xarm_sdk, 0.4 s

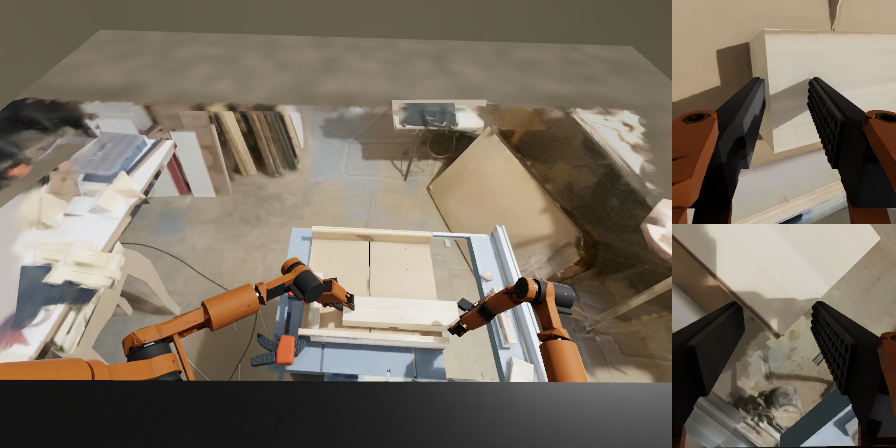R 407 -366 54, 13 11 -99, 66 -75 1, 45. L 459 -35 63, 12 -40 -91, -11 -91 39, 29. Base. Camera 57 0 987, 62 0 -79, 0 -100 0
right.set_servo_cartesian([406.6, -365.8, 53.8, 179.4, -9.8, 41.8])
right.set_gripper_position(533)
left.set_servo_cartesian([459.1, -35.1, 62.5, 156.7, -8.8, -3.2])
left.set_gripper_position(344)
base.move(0.0, 0.0, 0.0)

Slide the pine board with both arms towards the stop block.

right.set_servo_cartesian([407.8, -348.0, 54.2, 179.5, -9.9, 41.9])
right.set_gripper_position(505)
left.set_servo_cartesian([460.6, -18.8, 62.6, 156.7, -8.7, -3.2])
left.set_gripper_position(310)
